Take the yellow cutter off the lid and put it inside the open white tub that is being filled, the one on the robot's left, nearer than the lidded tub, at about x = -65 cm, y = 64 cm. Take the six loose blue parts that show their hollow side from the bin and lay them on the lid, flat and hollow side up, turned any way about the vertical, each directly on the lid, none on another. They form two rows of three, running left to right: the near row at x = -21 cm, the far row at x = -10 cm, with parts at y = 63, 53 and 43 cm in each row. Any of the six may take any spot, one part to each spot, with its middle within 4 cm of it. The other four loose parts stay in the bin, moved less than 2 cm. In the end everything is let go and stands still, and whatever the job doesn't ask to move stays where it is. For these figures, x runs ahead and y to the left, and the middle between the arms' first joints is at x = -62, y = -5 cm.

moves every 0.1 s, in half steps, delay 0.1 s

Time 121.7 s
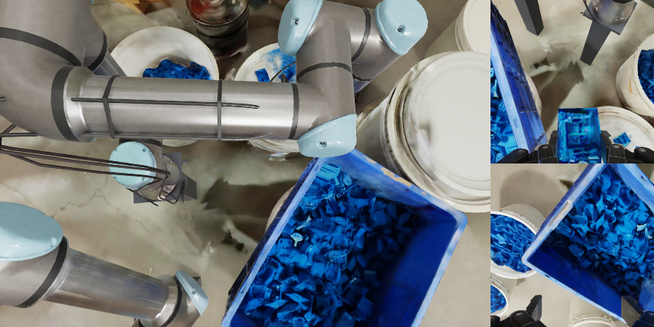C579 R534633163549587506489500599087 L540669309477597493442493581047

L573720586
L557684572
L547714586
L534744598
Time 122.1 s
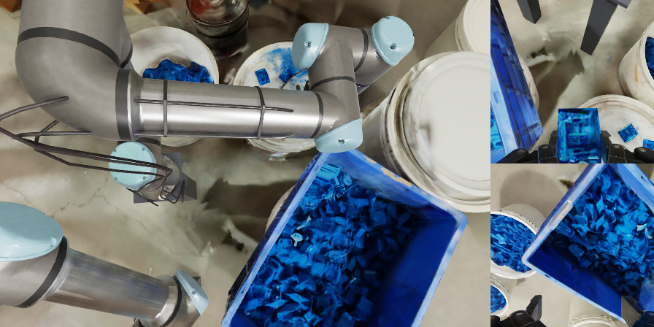C579 R534633163549587506489500599087 L549692318477597493442493581047

L521700581
L506732593
L483756601502502500490
L479708582
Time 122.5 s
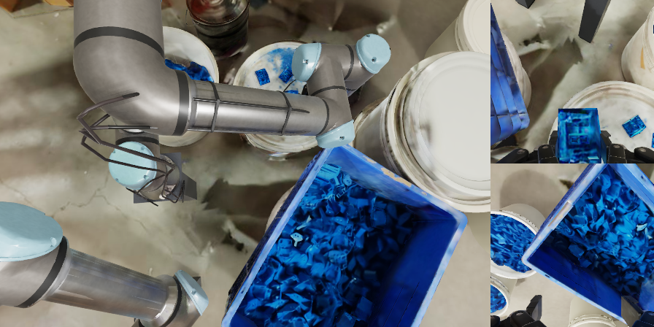C579 R534633163549587506489500599087 L552719329478597493443493582047

L458732588
L436742590
L442694570
L424704572
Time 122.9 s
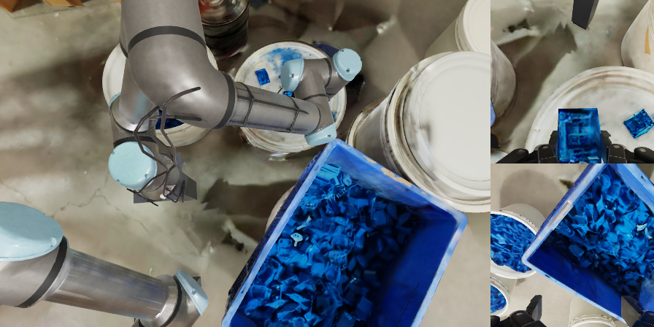C579 R534633163549587506489500599087 L547747340478597494443492582047

L408702567
L395702563
L389688556
L397658543
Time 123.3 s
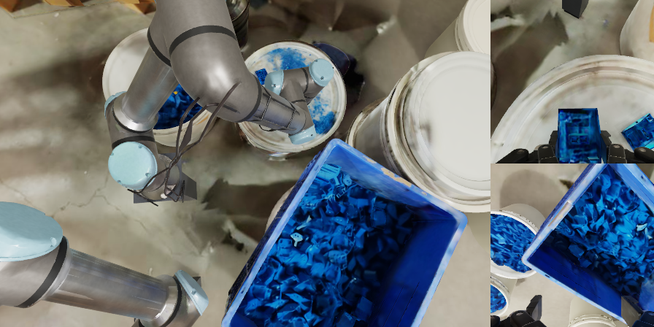C579 R534633163549587506489500599087 L537771348478597494443492582047

L418616531
L444576518
L465544510
L481524504
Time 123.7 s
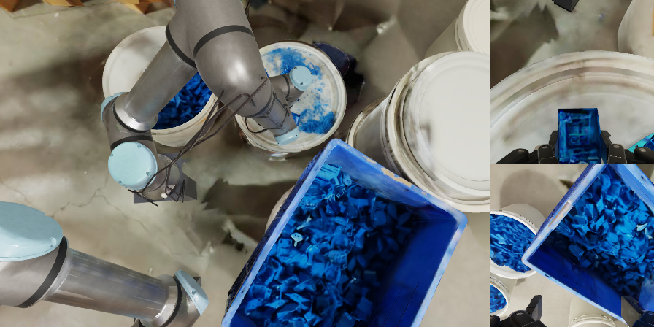C579 R534633163549587506489500599087 L528784352478597494443492582047

L490512503
L494506501
L496504500
hold
